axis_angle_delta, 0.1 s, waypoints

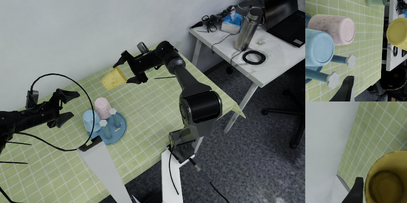R 321 -246 267, 58 52 -63, -59 -27 -76, 75. L 288 -17 279, 22 -84 -50, 2 -51 86, 90. Camera -208 -3 878, 46 -34 -82, -59 -81 0

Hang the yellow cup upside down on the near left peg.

right position: -3.6 5.2 1.0; rotation: 0.96 0.03 -0.26 14.7; gripper: 6.4
left position: -1.2 1.4 1.6; rotation: -0.63 0.67 0.40 14.3; gripper: 9.0
